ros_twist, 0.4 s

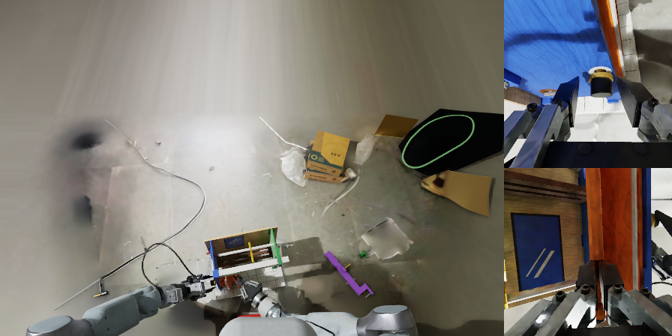R 354 104 172, 67 69 -26, -72 70 0, 5. L 338 193 132, 36 -67 -65, -93 -21 -30, 39. Camera 41 14 1564, 50 2 -87, 1 -100 -2

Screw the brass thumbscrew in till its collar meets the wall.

right_twist: {linear: {x: 0.000, y: 0.000, z: 0.000}, angular: {x: 0.00, y: 0.00, z: 0.00}}
right_gripper: {position: 0.000}
left_twist: {linear: {x: -0.002, y: 0.000, z: 0.000}, angular: {x: -0.15, y: 0.72, z: -0.01}}
left_gripper: {position: 0.040}
